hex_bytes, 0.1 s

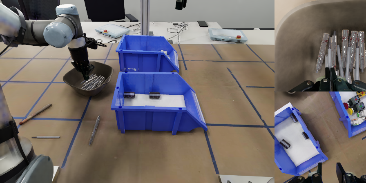R 137 126 553, 0 100 1, 55 -1 84, 28. L -263 467 631, 0 100 0, 87 0 -50, 5. Camera 508, -1 67 74, 100 2 0

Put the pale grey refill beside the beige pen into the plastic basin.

800800800800800800AE8800800800800800800F62
